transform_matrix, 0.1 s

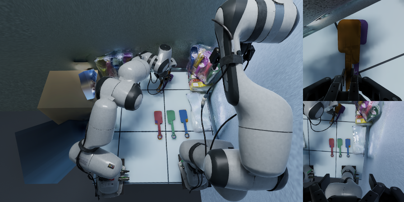R 271 -321 614, 0 0 -100, 0 -100 0, 90. L 606 -121 64, 0 1 -100, -46 -89 -1, 16. Camera -171 4 1183, 48 -2 -88, -7 -100 -1
right matrix: 1.000 0.003 -0.003 0.271 0.003 -1.000 0.004 -0.321 -0.003 -0.004 -1.000 0.614; gripper: 0.090
left matrix: 0.886 -0.463 -0.001 0.606 -0.463 -0.886 0.008 -0.121 -0.005 -0.007 -1.000 0.064; gripper: 0.016

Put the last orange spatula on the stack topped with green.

right matrix: 1.000 0.002 -0.003 0.271 0.002 -1.000 0.003 -0.320 -0.003 -0.003 -1.000 0.614
left matrix: 0.887 -0.461 -0.005 0.602 -0.461 -0.887 0.009 -0.120 -0.008 -0.006 -1.000 0.064; gripper: 0.000
